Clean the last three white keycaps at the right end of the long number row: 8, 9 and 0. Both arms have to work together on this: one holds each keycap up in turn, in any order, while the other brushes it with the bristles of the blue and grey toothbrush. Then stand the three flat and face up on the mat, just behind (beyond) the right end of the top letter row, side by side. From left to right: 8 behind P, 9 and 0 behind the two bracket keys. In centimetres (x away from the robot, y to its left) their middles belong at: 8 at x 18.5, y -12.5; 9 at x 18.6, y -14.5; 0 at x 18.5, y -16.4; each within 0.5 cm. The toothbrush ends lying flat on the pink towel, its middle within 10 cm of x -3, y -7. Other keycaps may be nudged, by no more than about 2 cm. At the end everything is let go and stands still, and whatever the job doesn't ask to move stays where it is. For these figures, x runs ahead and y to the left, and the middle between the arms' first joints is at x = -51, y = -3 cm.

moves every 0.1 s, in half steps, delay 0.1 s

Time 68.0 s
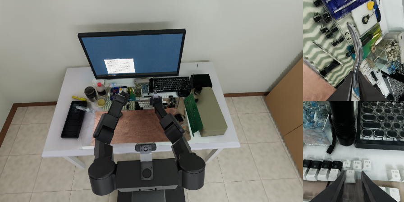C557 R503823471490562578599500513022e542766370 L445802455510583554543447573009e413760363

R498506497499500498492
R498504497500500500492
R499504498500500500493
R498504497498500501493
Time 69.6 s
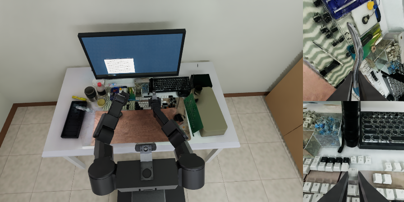C557 R499811460489549587599501512016e549779359 L445802455510583555543447573009e416760364

R482460452536496506500 L556506517
R488478458525496503500 L568508519
R494488459526498500500 L570512513
R498482466532500502500 L549516510
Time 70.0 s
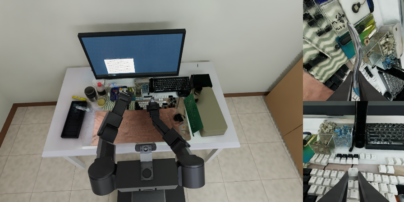C557 R496808453487532594599501513016e552786351 L456802459512582556543445572009e421759366

R496488467524498501500 L539516506
R498494473519498500500 L540512503
R498484482519498500500 L534510502
R500484486516500499500 L529510501
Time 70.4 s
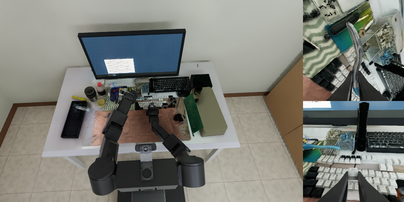C557 R494807447486518597599501514016e552791345 L464803460511583555543446573009e428759368

R500488488514500500500 L526508500
R501490497507498500500 L520508497
R501488506 L515506498
R503480512 L516504495
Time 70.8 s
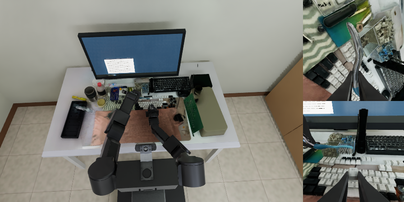C557 R494807445486514598599501514016e552792343 L468803460511583555542446573009e431758369

R501480513 L517506494
R502478515 L520504495
R505478516 L517506494
R506482513 L511506495
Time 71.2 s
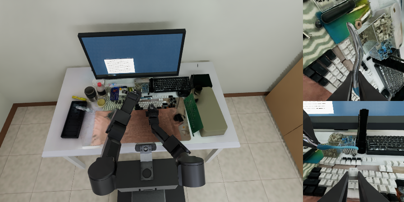C557 R494806446486513598599501514016e552792344 L470802460511583555542446573009e433758369

R506488510 L504508495
R506488510 L502508496
R503490508 L502508496
R503494505 L504508495
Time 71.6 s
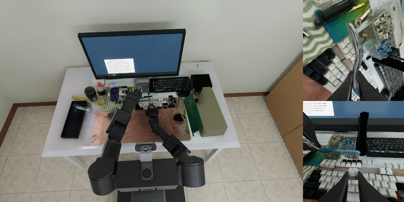C557 R494804447485512598599501515016e552791344 L470802460511583555542446573009e433758369

L504506495
L502504499
L502504499
L501504497
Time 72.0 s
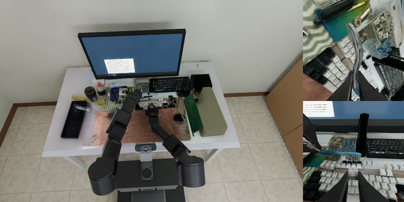C557 R494804447485512598599501515016e552791345 L471802460511583555542446573009e433758369

L499504498
hold
L499504498
L499504498
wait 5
L492510495
L485520491
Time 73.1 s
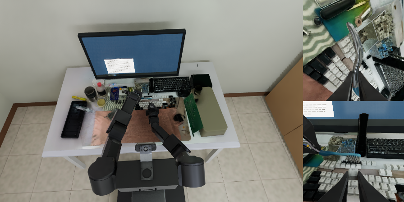C557 R494804447485512598599501515016e552791345 L471804459511583554542447573009e433760368

L482522486
L478512488
L487508487
L498510485
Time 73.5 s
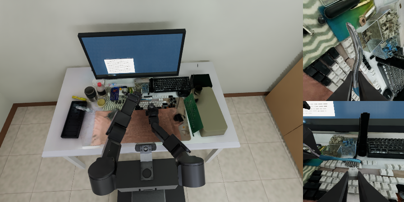C557 R494805446485513598599500516016e552791345 L470805458511582556542445572009e432762367

L510510486
L522510486
L524508490
L525506491
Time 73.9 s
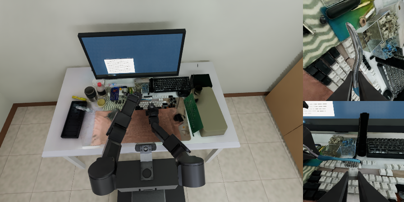C557 R494805447485513598599500515016e552791345 L471805457510582556542445573009e433762367

L515508490
L503512489
L489514490
L477516493
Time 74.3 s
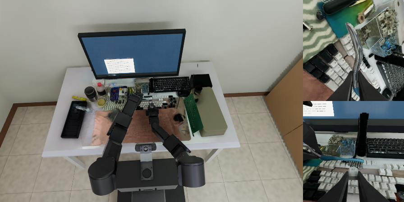C557 R494805447485513598599500515016e553791345 L472804457511582556542445572009e434763367

L471516495
L468514498
L480512494
L494512490
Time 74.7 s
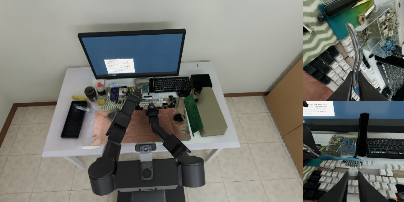C557 R494805447485513598599500515016e553791345 L470805457512582556542445572009e432762367

L507510489
L520510487
L524508490
L530506491
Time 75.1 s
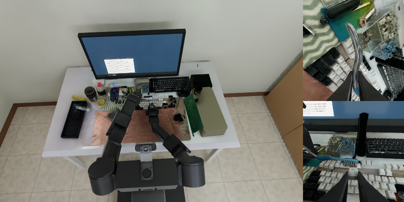C557 R495805447486513598599500514016e553791345 L471805457509582557542445573009e433763367

R494500499 L519508488
R494500499 L509512488e492500498
L489514490e480498498
L472514494
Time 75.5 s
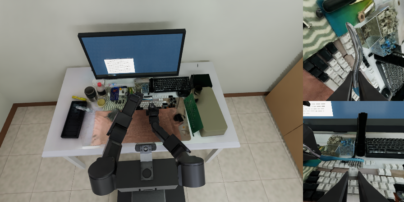C557 R495805447485513598599501515016e552791345 L473805457511582556541445572009e433762367

R497496499 L474512495
L473512498
L472510501
L477510498
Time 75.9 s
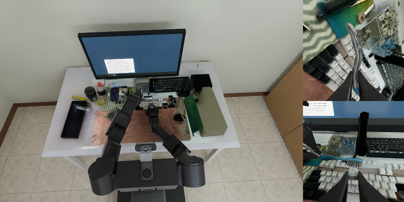C557 R494805446485513598599501515016e552791345 L471805457512582556542444572009e432762367

L484512493
L490510492
L498510489
L505508490
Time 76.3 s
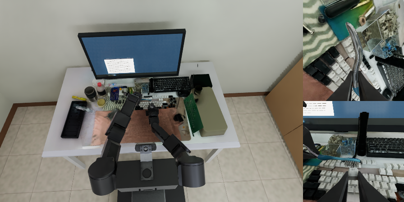C557 R494805446485513598599500515016e552791345 L470805457510582556542445572009e431762367

L510508489
L509508492
L509508492
L509508492
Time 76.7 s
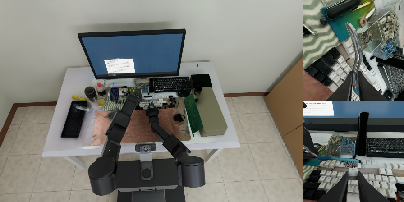C557 R494805446486513598599500514016e552791345 L470805457510582556542446573009e432761367

L509508492
L509508492
L509508492
L509508492
L507508493
L507508493
L507508493
L507506493
L507508493
L506508494
L506508494
L506508494
L506508494
L506506494
L499498506
L491490520
R500500504496502498500 L460494523
R503502508492502495500 L428498524
R503506505492502495500 L413500519
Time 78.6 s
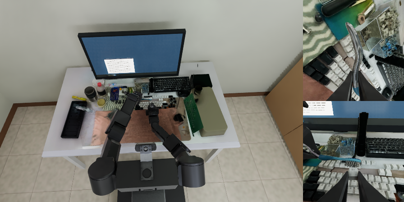C557 R494805447486516598599499514016e552790346 L471805459515582555543445571009e430759368

R512510511480506491500 L417500507498496508491
R515514521468508487500 L445490499498498508491
R513512525467508485500 L476468489498506508491
R515522521465508482500 L487452480497512507491
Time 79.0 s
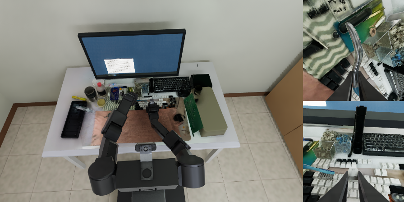C557 R497802453494535594599494509016e551784354 L463808454513588546546454575009e424758368

R520540521462508481500 L480442472497516511491
R519542523462508481500 L476438465494520513491
R523544533461510482500 L483442461492522514491
R520542539461510482500 L485442465495522515491
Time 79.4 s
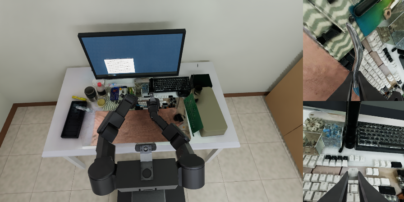C557 R501804460503553584599485506016e549775362 L462805442513594533557466574009e420755368

R522548538463510483500 L504460465497524514491
R525556532467508485500 L513482464495522515491
R525562517469508488500 L516490469495518510491
R528562506476508491500 L520494476496518509491
